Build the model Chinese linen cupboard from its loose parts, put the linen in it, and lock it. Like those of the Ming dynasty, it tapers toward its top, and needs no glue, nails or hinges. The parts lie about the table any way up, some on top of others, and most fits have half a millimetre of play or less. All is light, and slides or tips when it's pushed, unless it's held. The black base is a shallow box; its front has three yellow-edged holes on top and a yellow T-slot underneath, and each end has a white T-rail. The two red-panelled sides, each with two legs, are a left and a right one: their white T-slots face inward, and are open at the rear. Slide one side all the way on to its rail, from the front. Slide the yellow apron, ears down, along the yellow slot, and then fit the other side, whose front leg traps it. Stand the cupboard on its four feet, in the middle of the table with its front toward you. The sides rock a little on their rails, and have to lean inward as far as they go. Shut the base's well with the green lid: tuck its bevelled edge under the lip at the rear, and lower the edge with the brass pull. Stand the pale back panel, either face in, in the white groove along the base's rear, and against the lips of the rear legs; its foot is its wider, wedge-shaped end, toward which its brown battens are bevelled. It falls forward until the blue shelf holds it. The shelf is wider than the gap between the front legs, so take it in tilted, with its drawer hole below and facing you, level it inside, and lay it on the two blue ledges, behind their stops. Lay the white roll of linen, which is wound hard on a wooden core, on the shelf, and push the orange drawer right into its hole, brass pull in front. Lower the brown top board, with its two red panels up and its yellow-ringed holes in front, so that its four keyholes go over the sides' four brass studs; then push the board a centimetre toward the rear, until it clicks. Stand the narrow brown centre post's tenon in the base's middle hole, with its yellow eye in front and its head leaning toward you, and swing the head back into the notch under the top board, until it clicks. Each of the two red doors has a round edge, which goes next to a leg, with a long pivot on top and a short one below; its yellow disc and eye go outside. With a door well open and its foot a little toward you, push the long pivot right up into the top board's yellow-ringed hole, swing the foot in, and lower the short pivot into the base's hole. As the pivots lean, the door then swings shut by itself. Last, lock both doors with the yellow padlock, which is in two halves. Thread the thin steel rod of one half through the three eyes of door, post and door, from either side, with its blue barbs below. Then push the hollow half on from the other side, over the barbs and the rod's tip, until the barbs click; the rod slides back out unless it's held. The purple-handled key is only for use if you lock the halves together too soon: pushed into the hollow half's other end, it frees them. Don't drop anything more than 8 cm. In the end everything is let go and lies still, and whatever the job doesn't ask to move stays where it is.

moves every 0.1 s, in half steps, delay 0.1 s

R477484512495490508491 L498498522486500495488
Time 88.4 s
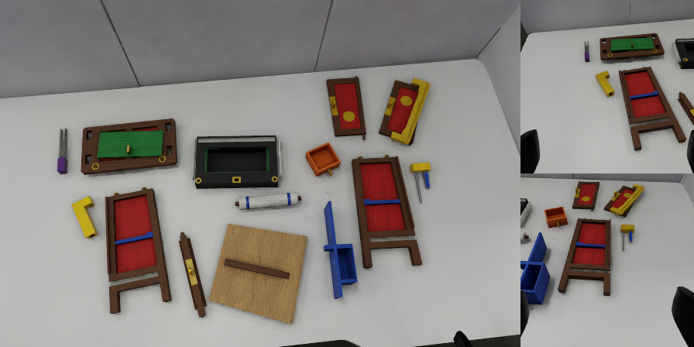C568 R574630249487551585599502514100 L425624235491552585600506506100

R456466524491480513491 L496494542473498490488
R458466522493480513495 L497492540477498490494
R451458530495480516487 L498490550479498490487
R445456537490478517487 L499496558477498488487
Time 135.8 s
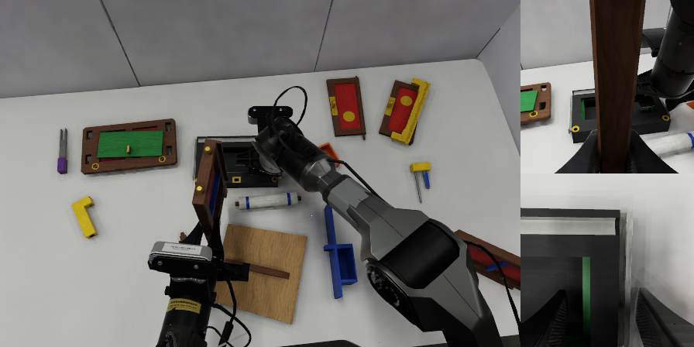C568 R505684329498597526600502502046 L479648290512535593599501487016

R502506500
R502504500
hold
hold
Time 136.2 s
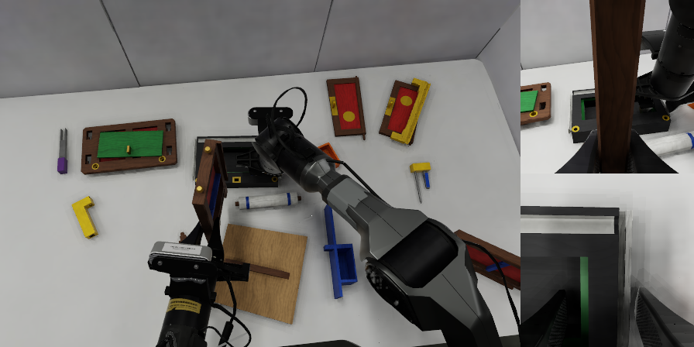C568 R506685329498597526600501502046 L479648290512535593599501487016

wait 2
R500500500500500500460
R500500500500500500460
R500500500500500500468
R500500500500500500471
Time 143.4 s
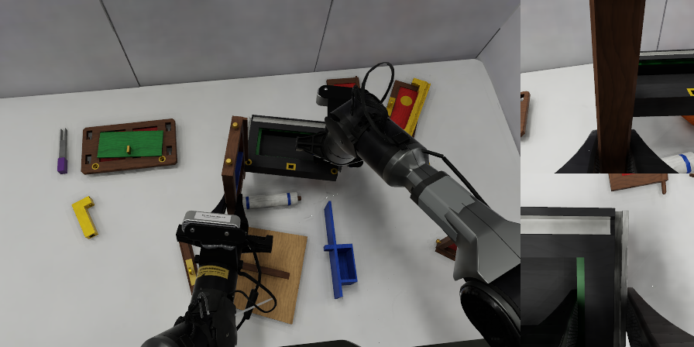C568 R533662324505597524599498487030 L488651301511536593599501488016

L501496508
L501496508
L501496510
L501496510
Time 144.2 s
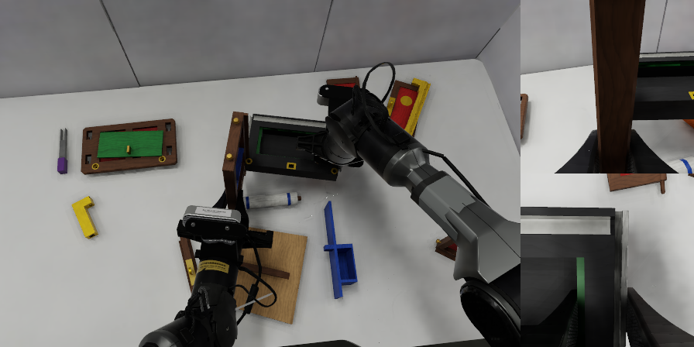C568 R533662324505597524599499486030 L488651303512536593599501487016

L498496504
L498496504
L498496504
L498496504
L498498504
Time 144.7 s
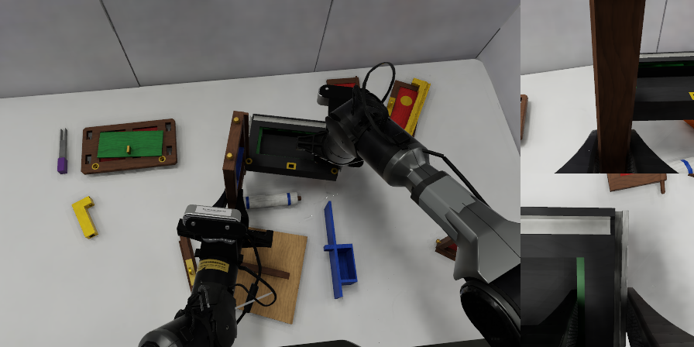C568 R533662324505597524599499486030 L488651303512536593599501487016

L498498502
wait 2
L499498508
L499496514502498498490
L498498518504500500490
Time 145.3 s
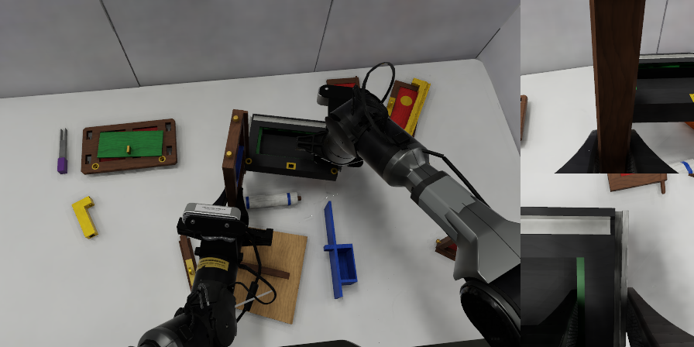C568 R533662324505597524599499486030 L488651304512536593599501487016

L498498518
L498500520506502503490
L498500520
L499500514
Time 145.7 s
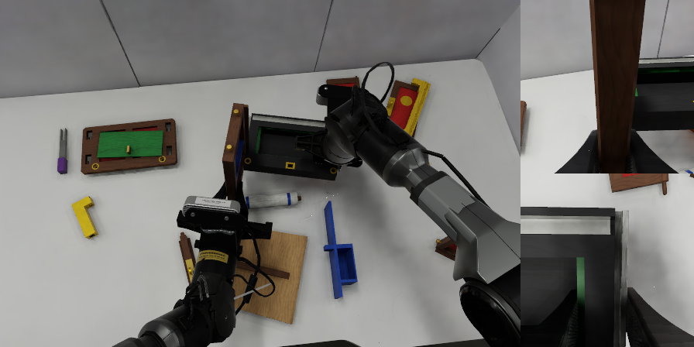C568 R533662324504597525599499487030 L488651307513534593599501486016

L499500508
L500500504
hold
hold
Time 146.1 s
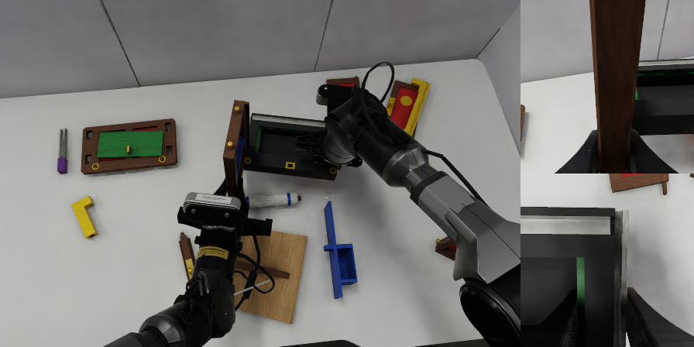C568 R532662324504597525599499486030 L488651308513534593599502486016

hold
L499498510502500500490
L499498516
L499498514
L501498514504502500490
L501496516
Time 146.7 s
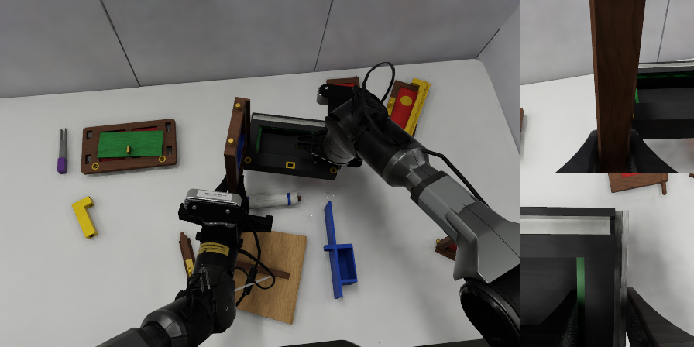C568 R533662324504597525599499486030 L488651309513533593599502485016

L501496516
L502496518
R496500496 L502498520
R496500496 L503498516
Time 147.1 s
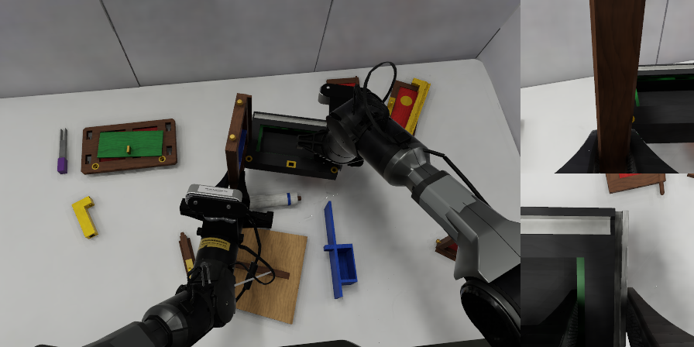C568 R533662324504597525599499485030 L489651311514532594599502485016

R496500496 L499498512
R494500496 L497496508
R494500496 L497496506
R494500496 L497496506
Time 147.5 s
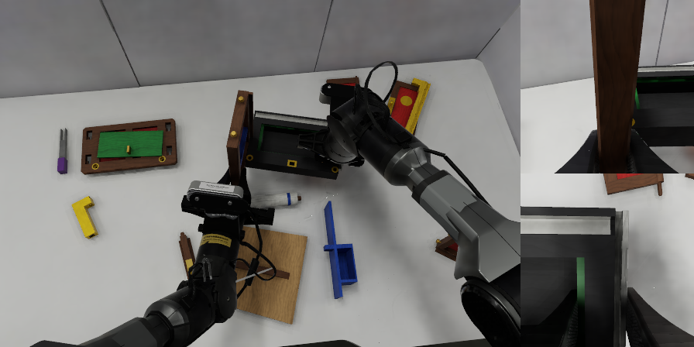C568 R533662325505597525599499484030 L489651312514532594599501484016

R494500496 L497496506
R496500496 L497498506
R496500498 L498498504
L498498504
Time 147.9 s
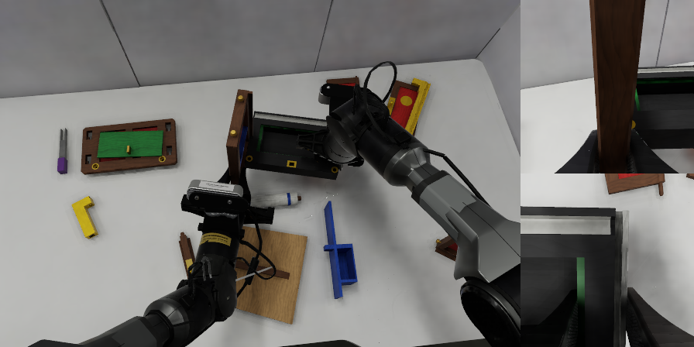C568 R533662324505597525599499485030 L489651313514532594599501485016

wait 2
L499498508
L501498514498498500490
L502498518
L503500516
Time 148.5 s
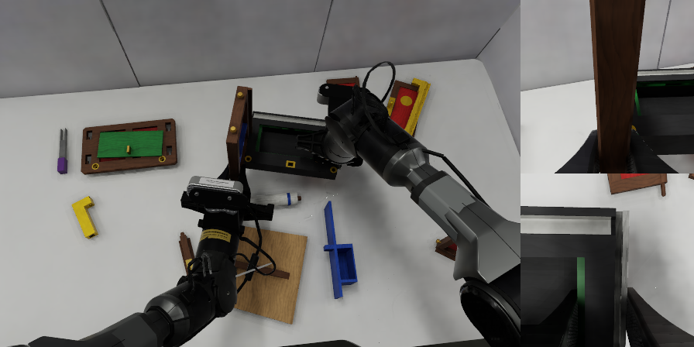C568 R533662324504597525599499486030 L489651315514532594599502485016

L503500510
L503500510
L505498512
L505496512
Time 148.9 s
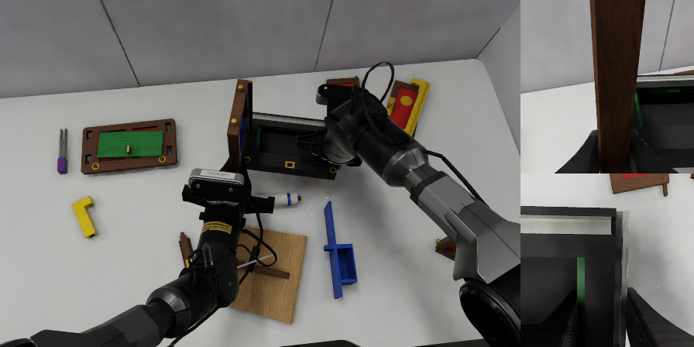C568 R532662324504597525599499487030 L489651317513533594599502485016

L503498506
L504498500
L504498498
L504498498
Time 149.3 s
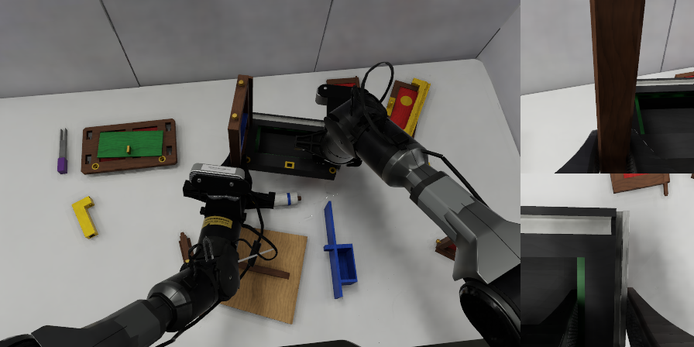C568 R532662324504597525599499487030 L489651319513533593599502486016

L504498498
L502498498
L502500496
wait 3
L501500508
L503498516
L504498524
L506498527
L506498529500498500490
L504498528
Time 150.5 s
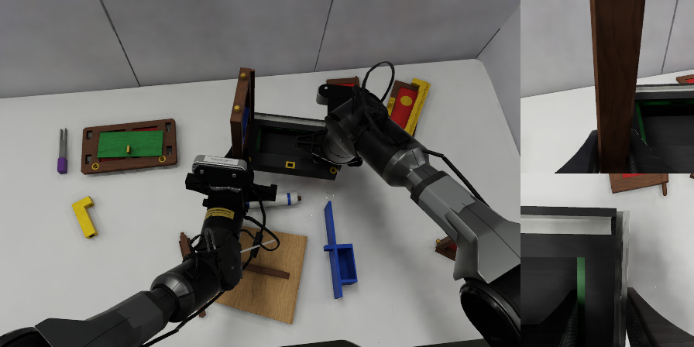C568 R533662324504597525599499487030 L490651322513533593599502486016

L504494524502498500490
L502490520504500500490
L500490518506502501490
L498488520506502501490
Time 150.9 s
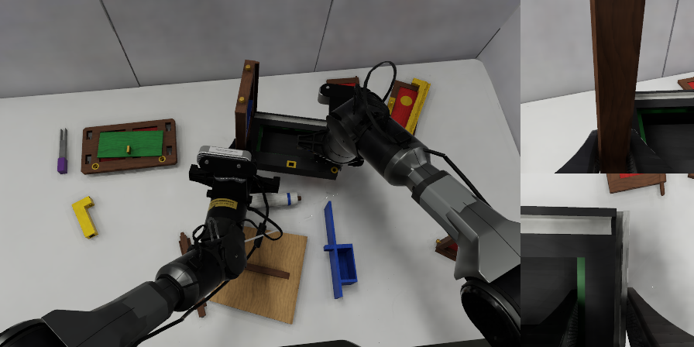C568 R533662324504597525599499486030 L491651325513533593599503485016

R496502498 L496488518506500499490
R496502498 L497490514
R494502496 L498490502
R495502494 L499490494500498496490
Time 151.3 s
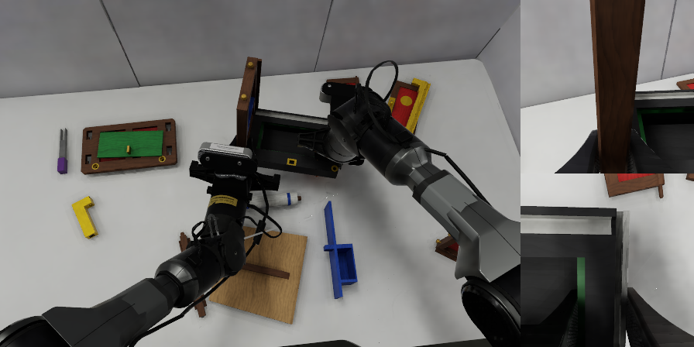C568 R533662325504597526599500484030 L492650326514533593599504484016

R494502496 L501490490
R494502496 L499492490
R496502496 L497496490498494496490
R496502498 L495500490496494496490
L495504490496494496490
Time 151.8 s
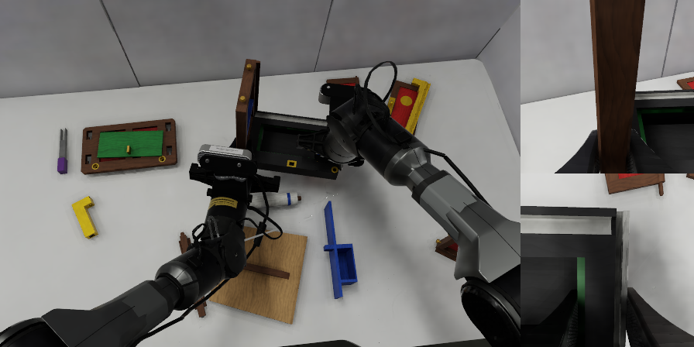C568 R533662324505597525599499485030 L491651325513534593599503485016

L495504492498494496490
L495502494
L494500496
L496500496
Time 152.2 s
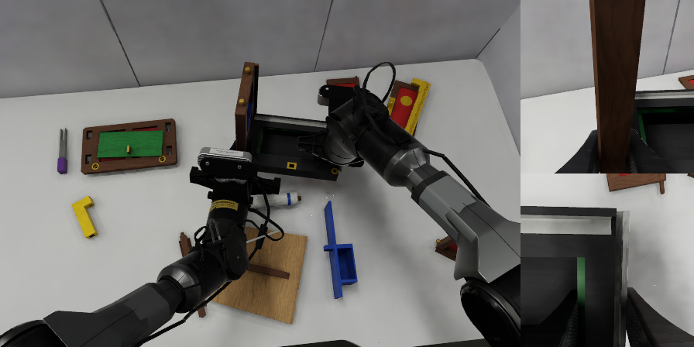C568 R533662324505597524599498487030 L491651325512535593599503487016

L496498498
L496498498
L496498498
hold
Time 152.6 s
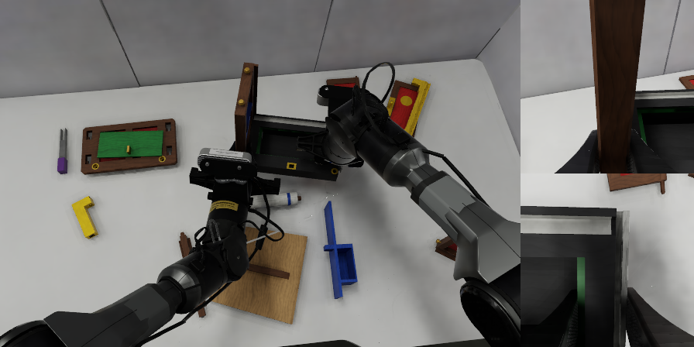C568 R533662324505597524599498487030 L491651324511535593599502487016

hold
hold
hold
R502498502500502502519
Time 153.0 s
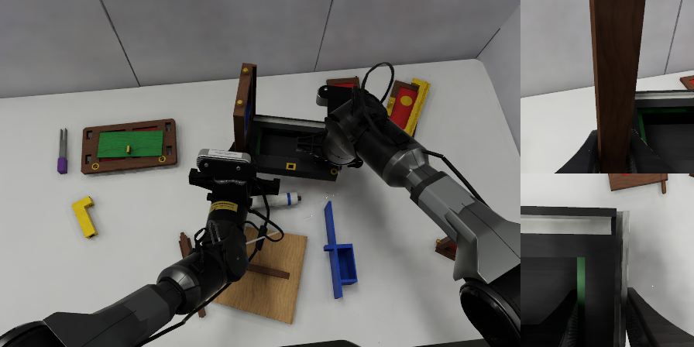C568 R533662324505597524599498487030 L491651324511535593599502488016

R502498502500502502519
R502498502500502500516
R511500507500506500500 L502496500
R515502507500508500500 L502496502
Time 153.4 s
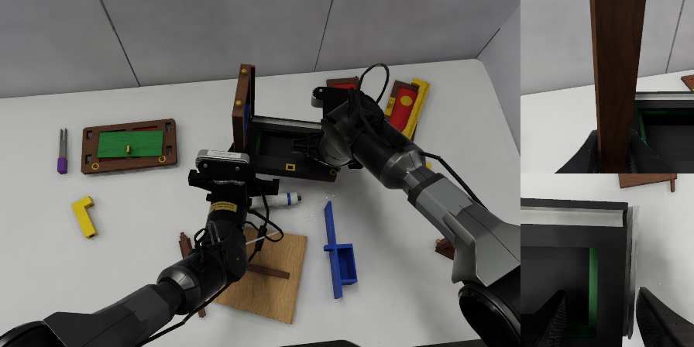C568 R531661323503597524599499490047 L490652324511535593599501488016

R514502505500506500500 L502496502
R512502503 L502496500
R504484494 L502496500
R495466486498500500500
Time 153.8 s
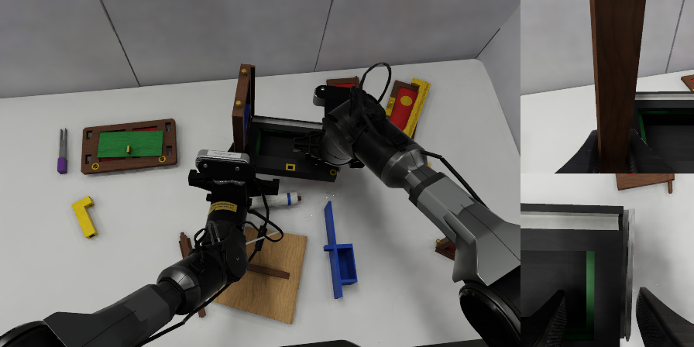C568 R531661324503597525599500488048 L490652324511535593599501488016

R493444483
R495428484500500500500
R510442495501514508500
R526462506501530514500
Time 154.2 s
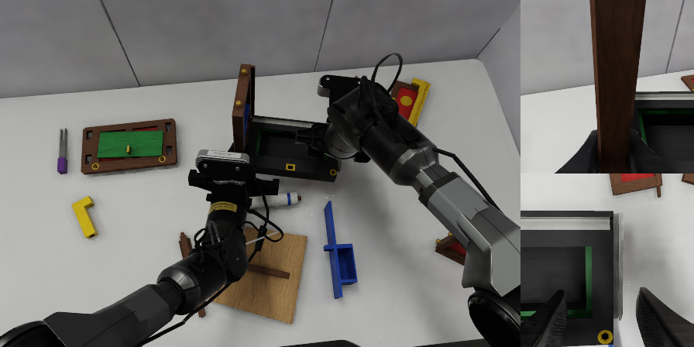C568 R532653323503597525599500486048 L490652324511535593599501488016

R533488513496540518494
R541504518492546519494
R541514516490546519494
R539522513488546517500
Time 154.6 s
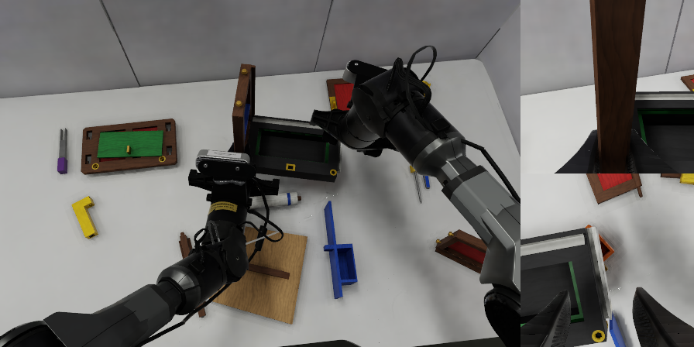C568 R536649325500597525595508469043 L490652324511535593599501488016

R535530513487544517500
R535532513487544517500
R533534513488544517500
R533532513488546517500
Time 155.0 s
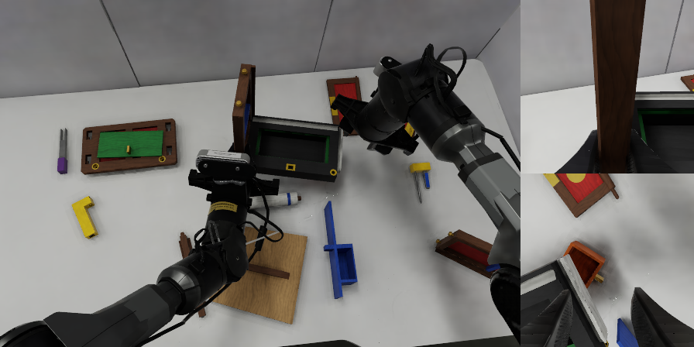C568 R543652328497598521583515446040 L491652324511535593599501488016

R531534515488546517495
R531534519488546517495
R528534520490546517495
R528532520490546517500
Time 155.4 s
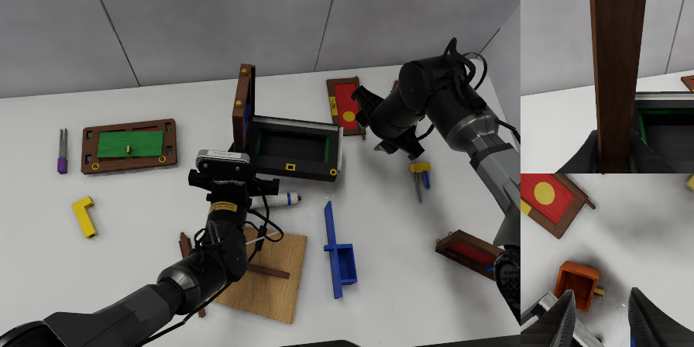C568 R550657331493598517562517423036 L490652324511535593599501488016

R526532520490546517500
R526532520490546517500
R526532520490546517500
R526532520490546517500
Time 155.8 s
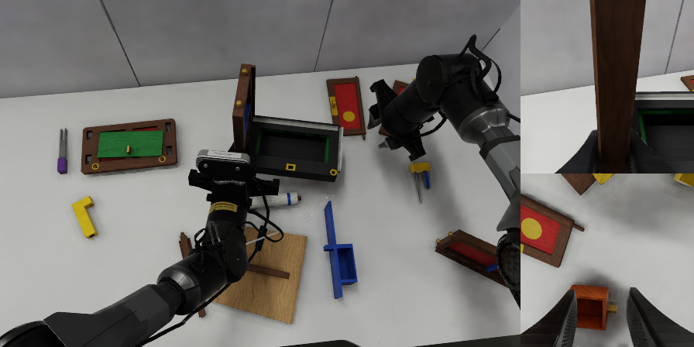C568 R555662334488598515538518409034 L491652324511535593599501488016

R528532520490544517500
R528532522490544517500
R528530522490546519500
R528530522490546519500
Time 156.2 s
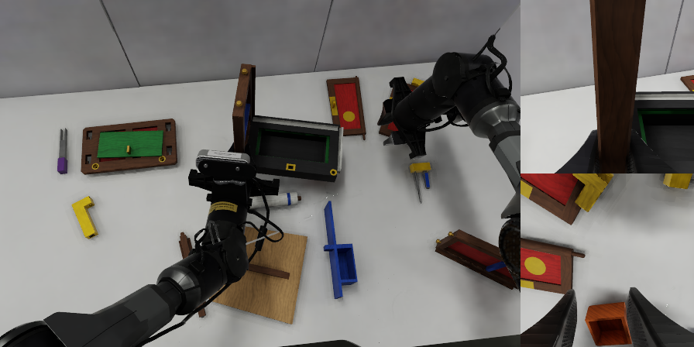C568 R560666338483598514513516402034 L491652324511535593599501488016

R528530520490546519500
R528530520490546519500
R529526519490542517500
R525522516490538517500
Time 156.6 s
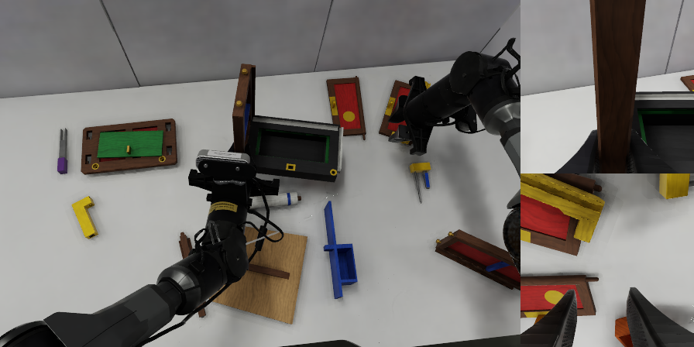C568 R566670341478596514486511402034 L491652324511535593599501488016

R521520514493530513500
R511514507495520510500
R508514505495516508500
R508512505495516508500
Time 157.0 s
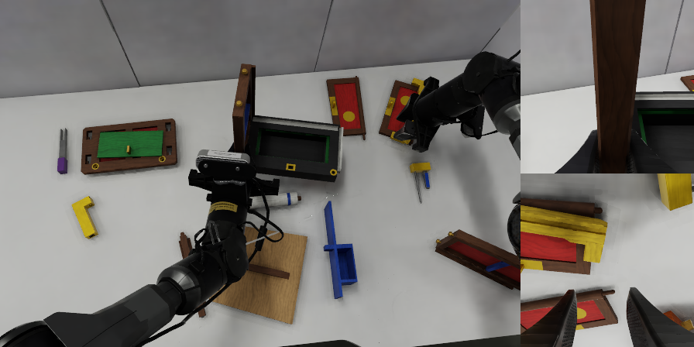C568 R570672343474595515470507405034 L491652324511535593599501488016

R510514505495516510500
R512514505495518510500
R513514507495518510500
R510512505495514508500
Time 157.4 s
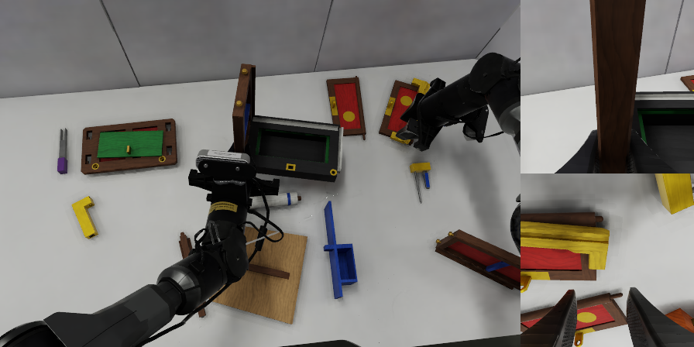C568 R571673344472595516463505407034 L491652324511535593599501488016

R504510502496508504500
R498508500
R496506498
R496508498
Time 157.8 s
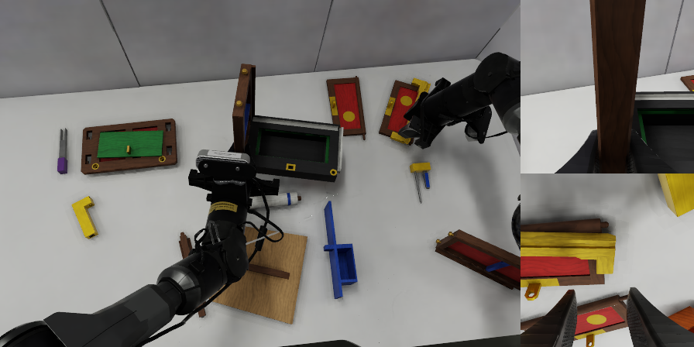C568 R573673345471594517457503410034 L491652324511535593599501488016

R496508498
R496508498
R496504498
hold
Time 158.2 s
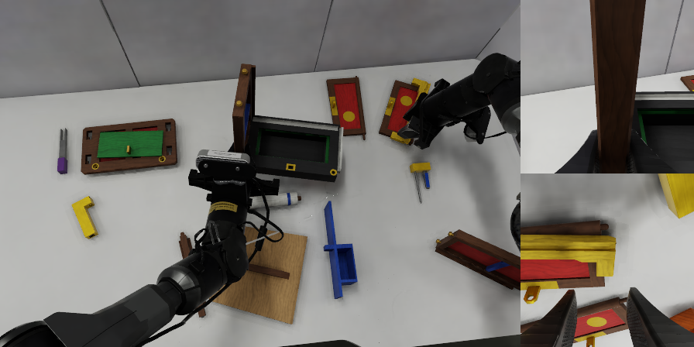C568 R573674345471594517456503410034 L491652324511535593599501488016

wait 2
R490516497500498502500
R484528497
R482536494498496502500
R486530497
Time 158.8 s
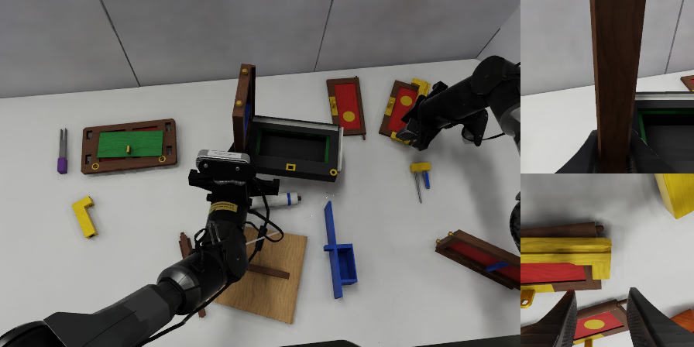C568 R572676344470594516456501410034 L491652324511535593599501488016

R488524497
R490522499
R490522501
R490520499
